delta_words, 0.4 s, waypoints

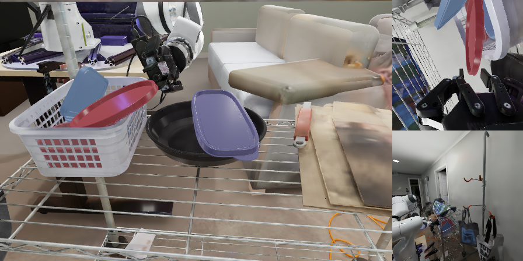R -87 160 508, -23 7 -97, 39 92 -3, 37. Camera 285, 0 49 87, 100 -1 0

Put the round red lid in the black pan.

R left 4 down 3 near 26 tipleft 1 close 1
